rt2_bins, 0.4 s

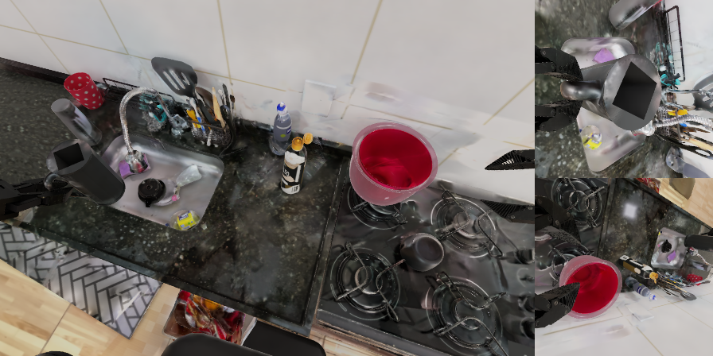R 494 -301 367, 20 65 -73, 96 3 28, 59. L 293 604 167, 64 -19 -74, -25 -97 3, 24. Camera 163 8 815, 44 14 -89, 31 -95 0

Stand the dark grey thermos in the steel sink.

0 128 128 128 128 128 128 93 139 142 125 128 129 140 255
